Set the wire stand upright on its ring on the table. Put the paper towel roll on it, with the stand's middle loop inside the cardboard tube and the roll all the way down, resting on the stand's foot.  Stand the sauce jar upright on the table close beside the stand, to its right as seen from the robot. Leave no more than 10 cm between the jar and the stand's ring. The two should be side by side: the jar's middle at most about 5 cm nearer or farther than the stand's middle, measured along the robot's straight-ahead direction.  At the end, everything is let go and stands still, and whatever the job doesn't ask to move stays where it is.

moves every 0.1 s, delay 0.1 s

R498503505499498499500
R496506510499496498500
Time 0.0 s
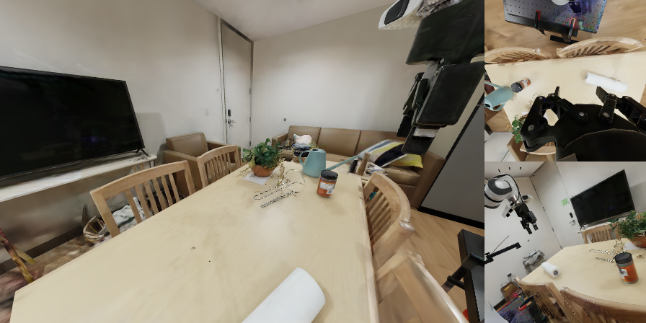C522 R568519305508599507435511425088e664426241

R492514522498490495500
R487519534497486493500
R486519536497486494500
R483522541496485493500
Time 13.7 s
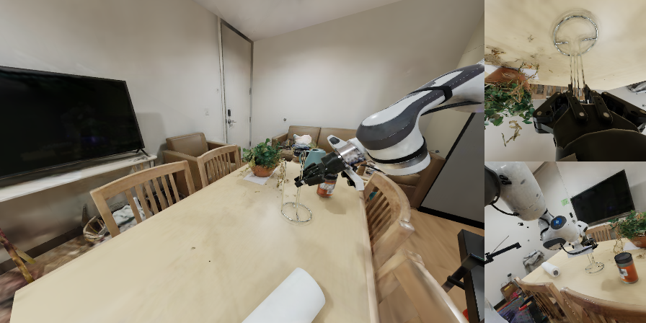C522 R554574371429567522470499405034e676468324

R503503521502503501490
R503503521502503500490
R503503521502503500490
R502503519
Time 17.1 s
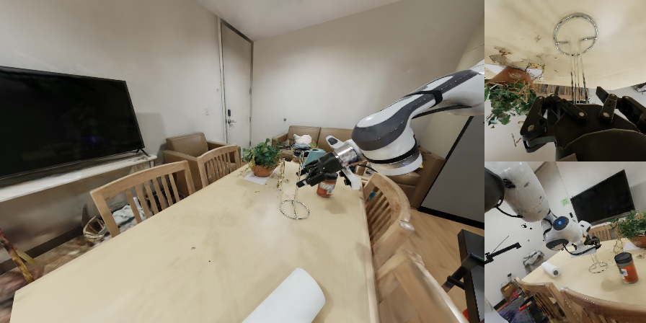C522 R555574376429566526467501406089e676470325

R526470485496503498500
R526474479491508496500
R523482474488512494500
R518491471485515492500
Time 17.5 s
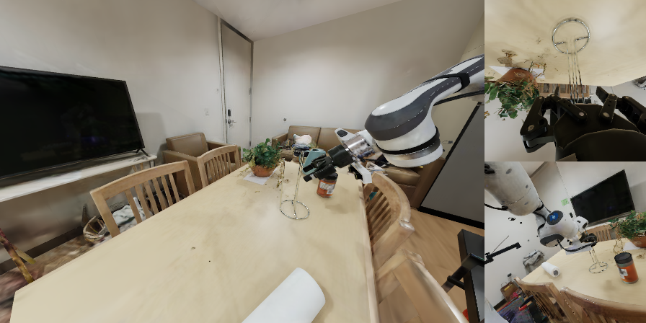C522 R560567373430567526462495408089e680462319

R513494471483517491500
R511495472483518490500
R510494475483519490500
R508493476484520490500
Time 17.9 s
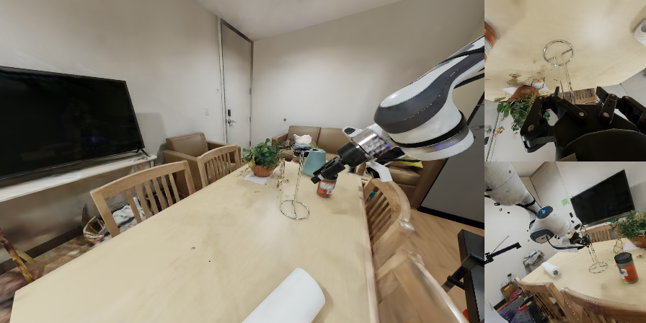C522 R565566363439576523446481418089e673449310

R508492477484520490500
R507491477484519490500
R507490477484519490500
R507489478485519490500
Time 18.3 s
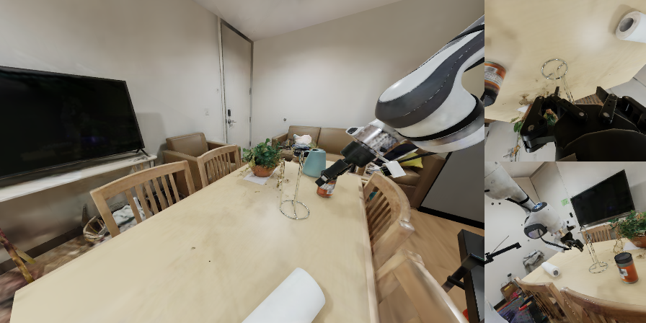C522 R568567354450585517429471435089e660437296

R508489478485520490500
R507489478485520490500
R507489476485519491500
R506490476484518492500
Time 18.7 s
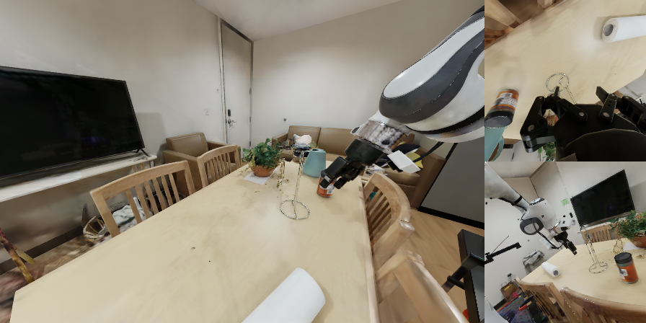C522 R571566346461591509415468458089e648429279

R506491475484518492500
R505492475483517492500
R504493474483517492500
R503493473483517492500
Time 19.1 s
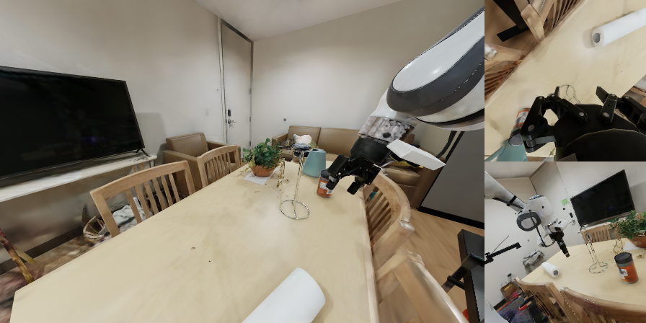C522 R574565338469595499406469483089e643427266

R502492473483516493500
R501492474483516493500
R499491474483516494500
R498491475483516494500
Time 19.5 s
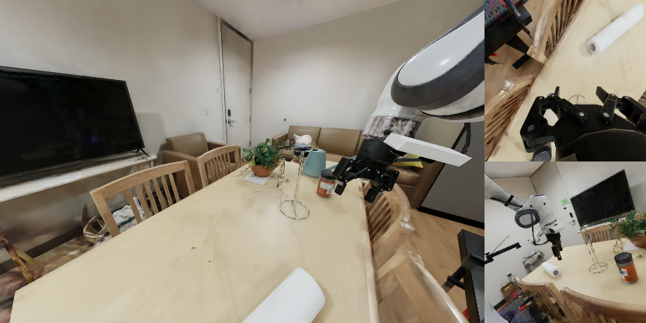C522 R578565329476596487403477509089e640427260

R497490475482516495500
R493492476482516496500
R489493477482516497500
R482498479482516499500
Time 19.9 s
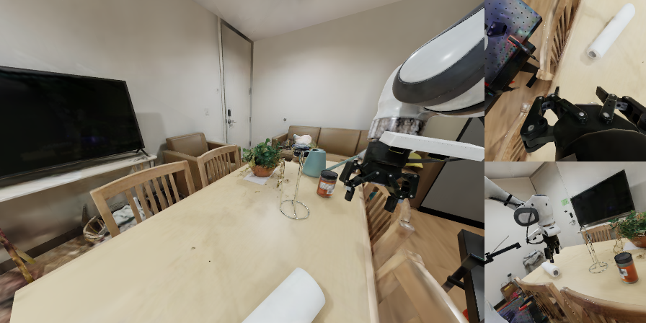C522 R581565320480594474406488532089e639427257

R477502480482517502500
R468509480482517505500
R461515480481518508500
R453521481482518511500
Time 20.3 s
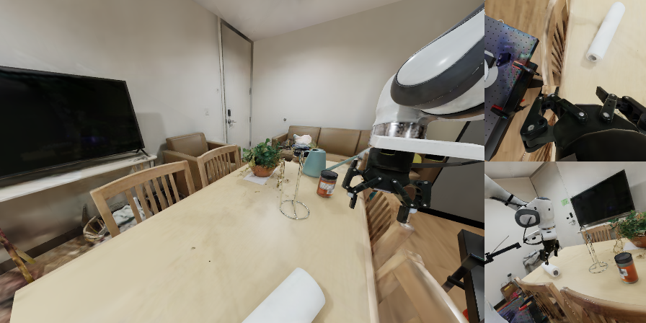C522 R580567314478591464414499551089e641427262

R447526483483518513500
R452522486486514512500
R450524487487513512500
R448526489488513513500
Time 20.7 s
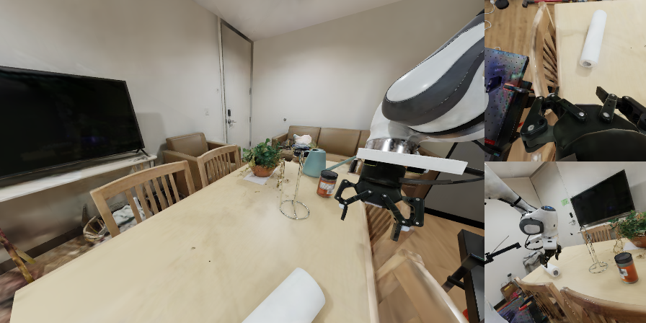C522 R572573309466584458424502565089e648430280

R446527490489514513500
R447526491490513512500
R450524494491511512500
R454521497492509511500
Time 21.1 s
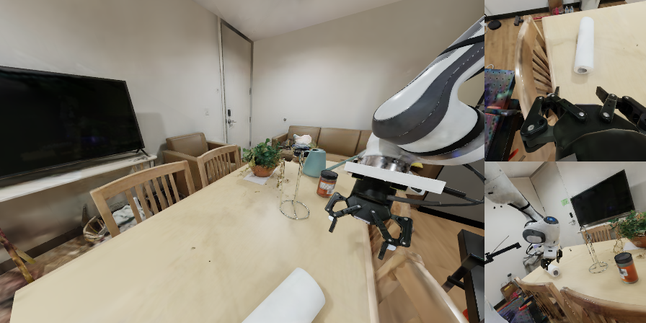C522 R563581305454578457434503575089e652437297

R459518499494508510500
R464516500495506509500
R468514501496504508500
R472513501497503508500
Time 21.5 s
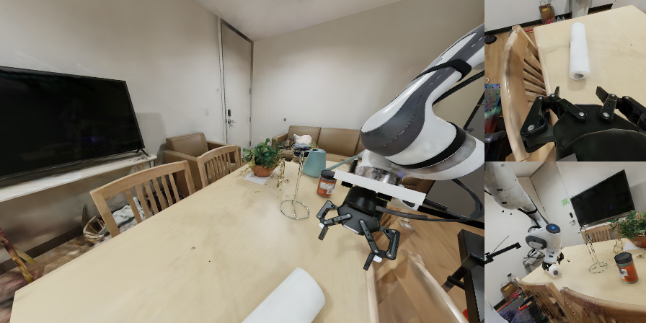C522 R556585304447573457441505580089e653446308

R474512502498503507500
R476511501499502507500
R476511501499502506500
R476511501499502506500
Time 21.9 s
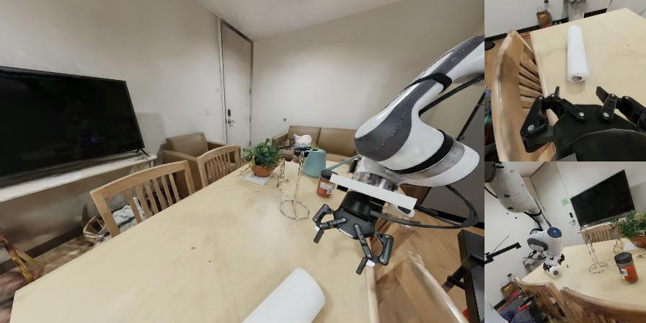C522 R553588304443570457444505582089e654451314

R478509501500501505500
R481507501500500505500
R483505501500500504500
R485504502501500504500
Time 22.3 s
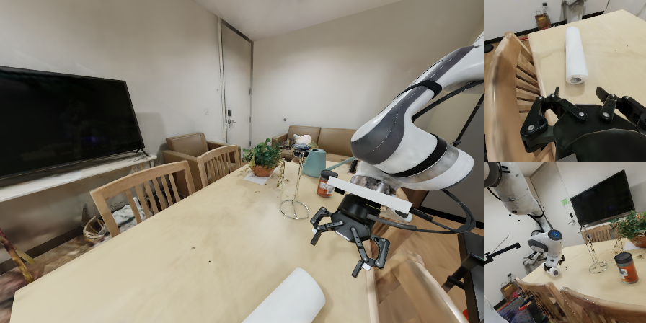C522 R551589303441569457445506583089e655454317

R486504503501500504500
R486504502501499504500
R487504501501499503500
R490504501
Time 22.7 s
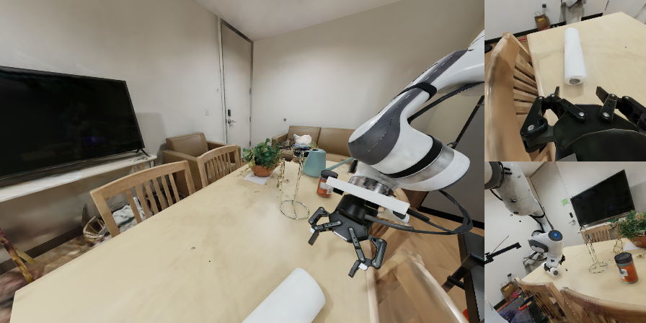C522 R549589303440568457445504583089e654455318

R495503501
R499502501
R502500501
R503499501
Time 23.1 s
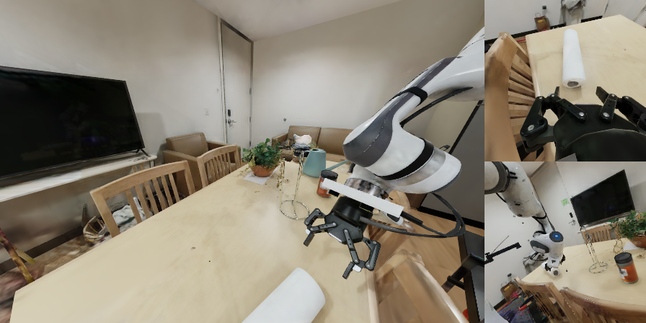C522 R547590303439567457445503583089e653458320

R502499500
R502499500
R502499500
R502499500
R502499500
R502499500
R502499500
R502499500
R502499500
R502499499
R502499498
R502500498
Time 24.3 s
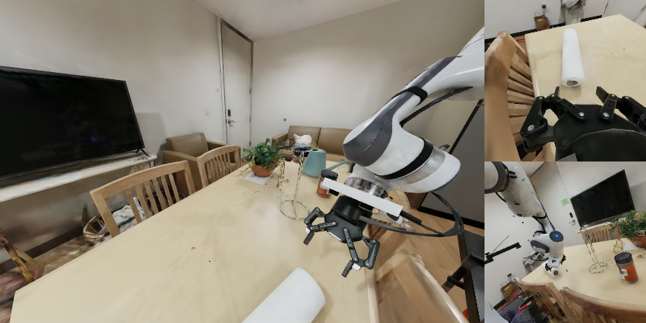C522 R547590304439567458445502583089e653458319

R502500497
R501500498
hold
hold
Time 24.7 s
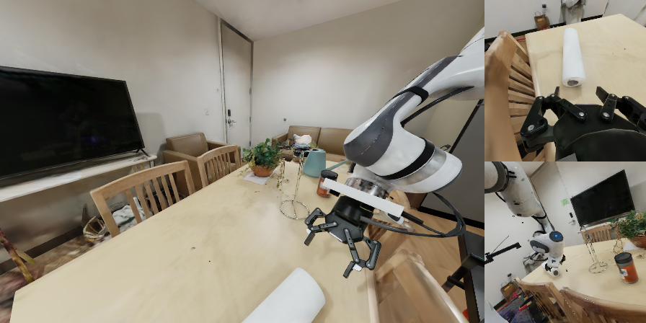C522 R547590304439567458445503583089e653457319

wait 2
R496499497
R493499495
R483502489
R474505483
R466513480
R461520481
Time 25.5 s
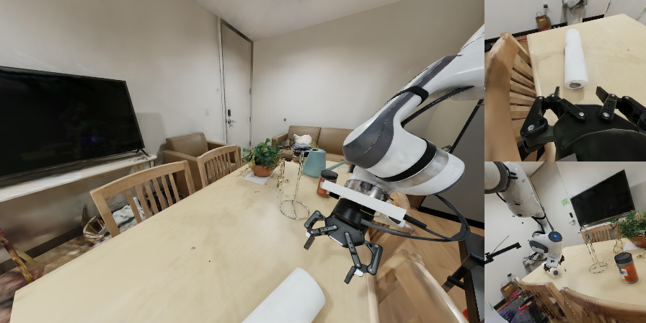C522 R545591300441568456443503582089e651458319

R467519487
R470522491499502502500
R474524495498503502500
R479523499499503502500
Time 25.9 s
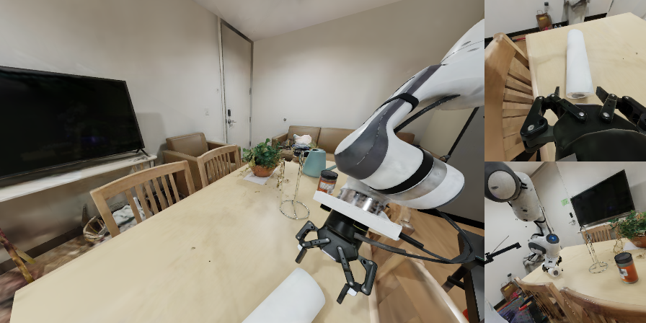C522 R538594294442568456443504582089e645464322

R481524499500502502500
R483523499
R484521499
R485520499
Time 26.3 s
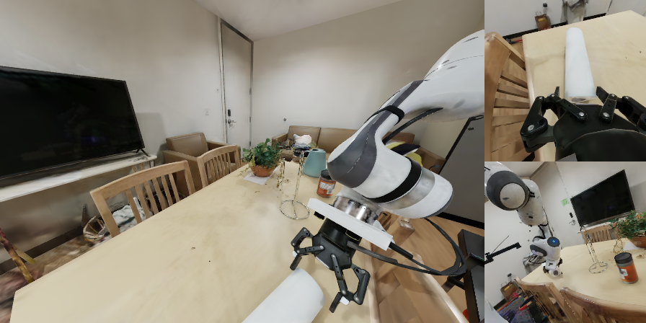C522 R535598293441567456444504583089e643470326

R487519500
R488519500
R489518500
R489517500
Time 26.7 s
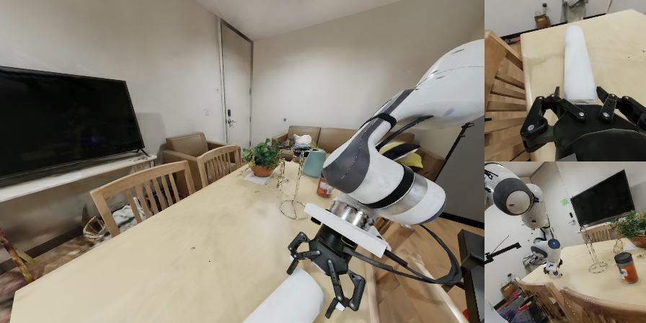C522 R533601292440567456444504583089e641474327

R490517500
R491515501
R492513501
R493512502
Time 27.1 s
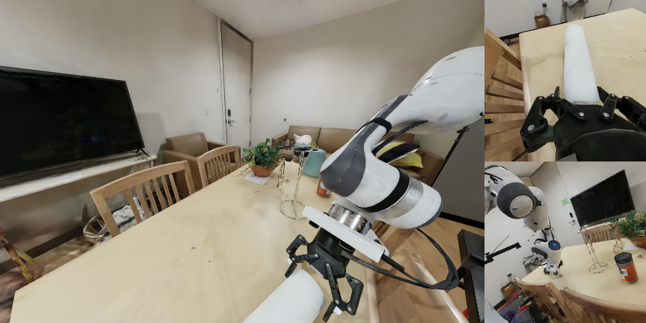C522 R532603292440567456444504583089e640476328

R494511502
R494510502
R494510502
R495509501501500501460
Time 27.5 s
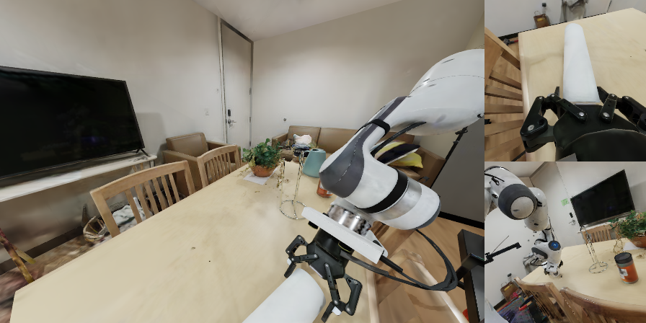C522 R532603292440567456444504583089e640477328

R496507501500500501460
R497504501500500501460
R499502501500500500460
R499502501500500500460
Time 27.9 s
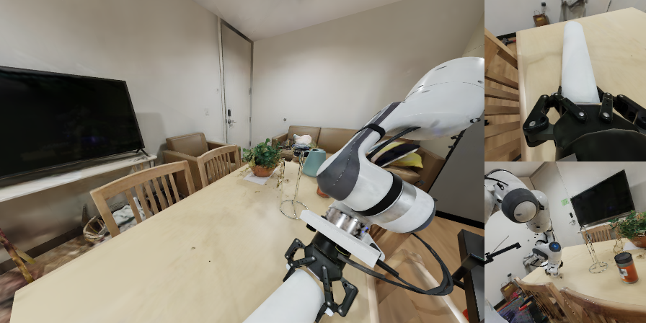C522 R531605292440567457444503583077e640480329

R499502501500500500460
R499502501
R499502501
R499502501
R499502501
R499502501
R499502501
R499502501
R499502501
R499502501
R499502501
R499502501
R499502501
R499494501
R499487501501499499490
R501467505503498496490
R503448508505496494490
R510430517509494489490
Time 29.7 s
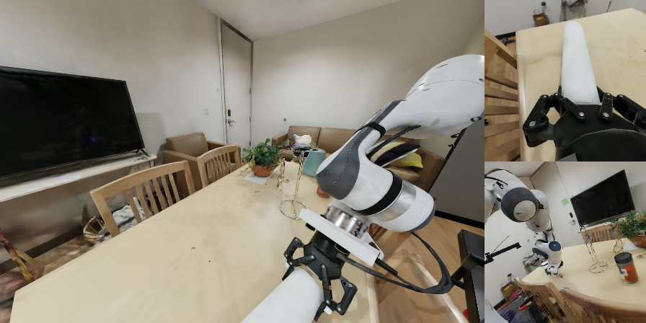C522 R530603293440567457444502583077e639476327

R520421525512491485490
R526438519512492485490
R533436530516492483490
R538433534516492482490
